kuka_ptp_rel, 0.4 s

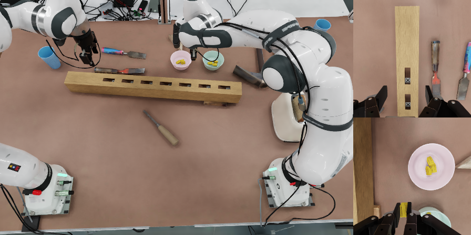R joints 35 37 -1 -87 -2 122 -51, 582 -138 142, 2 -6 -100, 100 -4 2, 16. L joints -20 2 -3 -124 -1 126 -105, 501 325 241, 0 -1 -100, 99 -11 0, 70. Camera -200 -24 1073, 43 -2 -90, -3 -100 1

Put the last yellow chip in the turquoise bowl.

R: PTP_REL {A1 -3.69, A2 1.33, A3 -1.31, A4 0.46, A5 1.19, A6 0.68, A7 -2.75}
R: GRIP(0.4)
L: GRIP(69.5)
